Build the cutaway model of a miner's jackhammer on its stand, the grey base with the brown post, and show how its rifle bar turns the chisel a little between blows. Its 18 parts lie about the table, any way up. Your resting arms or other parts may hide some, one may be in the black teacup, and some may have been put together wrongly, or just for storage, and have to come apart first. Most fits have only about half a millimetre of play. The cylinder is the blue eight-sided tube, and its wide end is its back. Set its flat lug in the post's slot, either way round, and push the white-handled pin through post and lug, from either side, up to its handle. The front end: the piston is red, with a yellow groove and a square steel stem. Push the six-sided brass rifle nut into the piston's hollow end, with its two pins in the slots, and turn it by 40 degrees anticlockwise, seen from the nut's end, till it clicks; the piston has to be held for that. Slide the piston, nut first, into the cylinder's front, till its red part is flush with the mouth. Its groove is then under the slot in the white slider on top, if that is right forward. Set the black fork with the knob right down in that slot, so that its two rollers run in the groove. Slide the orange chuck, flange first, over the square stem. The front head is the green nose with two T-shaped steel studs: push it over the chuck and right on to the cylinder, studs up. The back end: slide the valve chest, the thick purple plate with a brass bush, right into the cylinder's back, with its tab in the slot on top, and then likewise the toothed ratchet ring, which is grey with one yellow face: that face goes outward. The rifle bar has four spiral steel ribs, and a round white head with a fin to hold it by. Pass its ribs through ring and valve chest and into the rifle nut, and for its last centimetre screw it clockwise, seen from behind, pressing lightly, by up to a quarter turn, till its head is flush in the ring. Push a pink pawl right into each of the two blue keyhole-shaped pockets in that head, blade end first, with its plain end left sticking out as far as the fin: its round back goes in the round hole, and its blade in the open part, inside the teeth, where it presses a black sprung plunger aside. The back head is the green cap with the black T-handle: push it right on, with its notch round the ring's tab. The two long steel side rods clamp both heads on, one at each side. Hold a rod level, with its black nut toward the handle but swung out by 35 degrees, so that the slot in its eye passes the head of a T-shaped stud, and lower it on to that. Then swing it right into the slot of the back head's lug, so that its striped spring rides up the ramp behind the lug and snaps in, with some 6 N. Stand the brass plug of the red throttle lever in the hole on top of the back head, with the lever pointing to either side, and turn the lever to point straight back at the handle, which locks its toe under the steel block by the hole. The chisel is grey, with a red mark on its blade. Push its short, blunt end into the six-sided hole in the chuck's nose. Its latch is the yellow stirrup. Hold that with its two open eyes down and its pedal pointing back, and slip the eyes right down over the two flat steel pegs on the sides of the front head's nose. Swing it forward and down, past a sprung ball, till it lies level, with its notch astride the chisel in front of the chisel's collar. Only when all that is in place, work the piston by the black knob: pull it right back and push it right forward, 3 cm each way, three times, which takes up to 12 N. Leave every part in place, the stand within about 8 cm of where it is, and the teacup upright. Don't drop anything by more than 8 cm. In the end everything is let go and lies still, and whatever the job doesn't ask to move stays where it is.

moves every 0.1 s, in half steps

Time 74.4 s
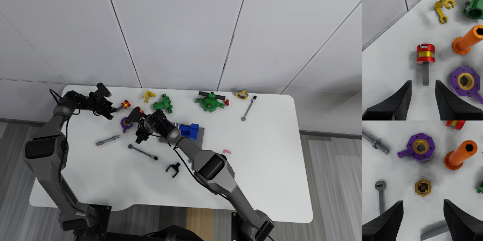C567 R454726328466592520549500587057 L414727357538587531566498425035

hold
hold
hold
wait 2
R495514505502500502487
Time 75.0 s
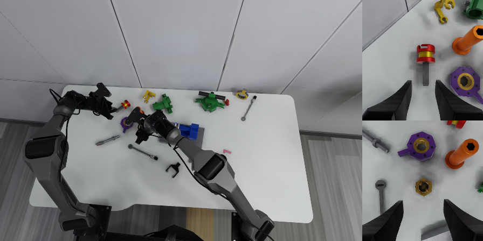C567 R454726328466592519549500587054 L414727357538587531566498425035

R490532508501498504487
R485540511503498507493
R485546513505498507500
R489546514505500505500
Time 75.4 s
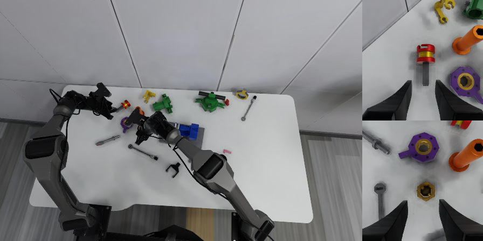C567 R452730328463591520548501588044 L414727357538587531566498425035

R495534511
R495528511
R493526511
R493526513
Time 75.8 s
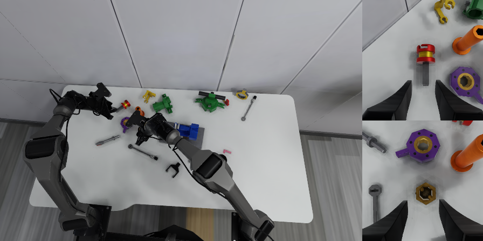C567 R452734329463591520549501587044 L414727357538587531566498425035

R491526512
R489522514
R489522514
R491516512
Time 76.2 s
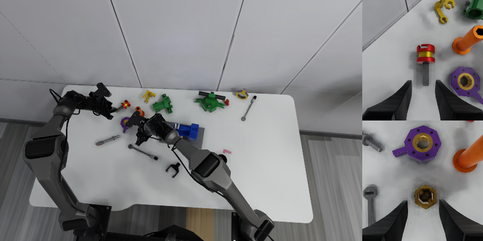C567 R451737329463591520549501587044 L414727357538587531566498425035

R492512510
R494506509
R494506509
R494506507
R494506507
R494506507
R496506507
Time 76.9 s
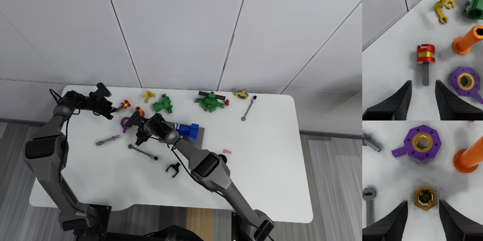C567 R451737330463591520549501587044 L414727357538587531566498425035

R496506507
R496506507
R497506505
R497506505
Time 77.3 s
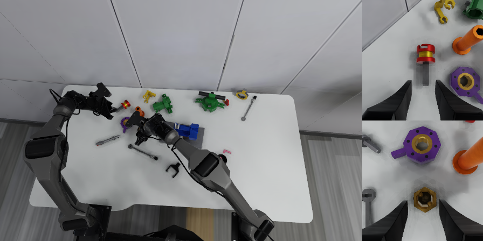C567 R450737330462590520549500587044 L414727357538587531566498425035

R499506504
R499504504
R499506504
R499506504
R499506504
R499504504
R499504504
R499506504
R499506504
R499506504
R499504504
R499506504
R499506504
R499506504500498500460
R499504504500498500460
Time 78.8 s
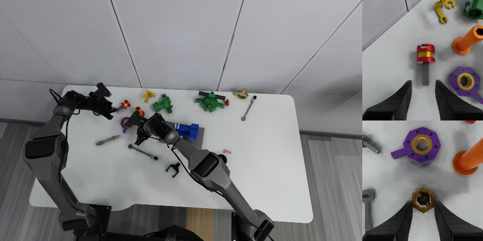C567 R450737330462590521548500588030 L414727357538587531566498425035

R499504504500500500470
R502504502500500500470
R502504502500500500470
R502504502
R502504502
R502504502
R502504502
R502504502
R502504502
R502504502
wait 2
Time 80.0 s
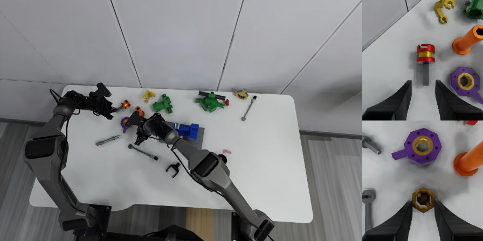C567 R450737330462590521548500588031 L414727357538587531566498425035

L507516504500500500489
L515534507500500500489
L512532509500500500494
L512540509
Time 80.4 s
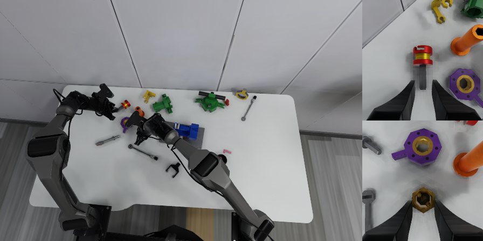C567 R450737330462590521548500588031 L416730357539587530564498423025

L512540511
L511538513
L508530510
L506526510
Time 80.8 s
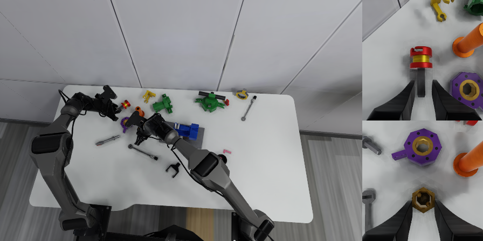C567 R450737330462590521548500588031 L418734358539587530564498423025

L504524511
L506526512
L506526512
L506524512
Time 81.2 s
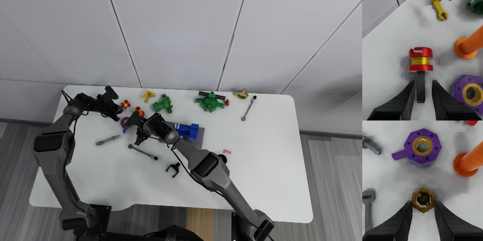C567 R450737330462590521548500588031 L419737359539587530564497423025

L506524512
L502520509
L500514508
L499510506
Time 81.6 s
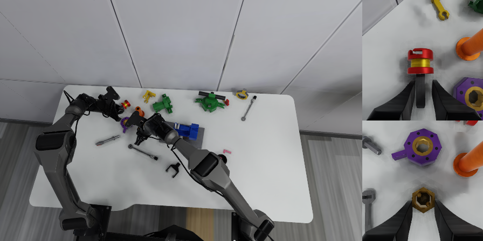C567 R450737330462590521548500588031 L420738359539587530564498423025

L499510506
L499510506
L499510506
L499510506
L499510506
L499510506
L499508504
L500504502
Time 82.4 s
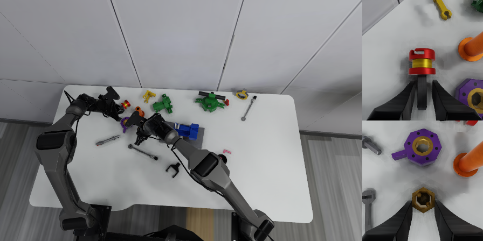C567 R450737330462590521548500588031 L420739360539587530565497424025

hold
hold
hold
hold
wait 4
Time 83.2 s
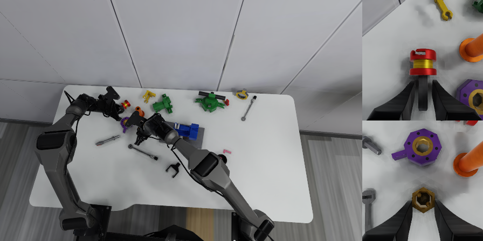C567 R450737330461590521548500588031 L420739360539587531565498424025

L500502500498500500474
L500502500498500500474
L500500500500500500488
L500500498500500500489
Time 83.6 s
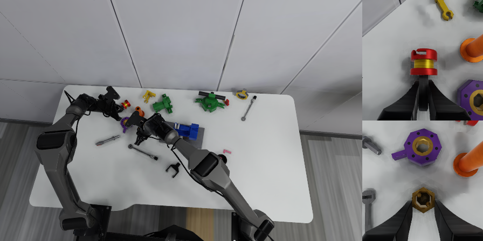C567 R450737330461590521548500588031 L420739360539587531565498424012

L500500498498502500489
hold
hold
hold
hold
